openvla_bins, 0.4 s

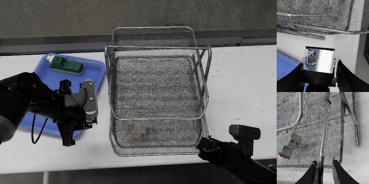R 179 135 666, -44 -28 85, 85 19 50, 17. L -138 68 637, 34 33 88, 17 90 -40, 37. Camera 735, 0 -58 -82

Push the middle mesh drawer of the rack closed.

129 137 123 123 126 124 33 168 140 112 112 123 113 85
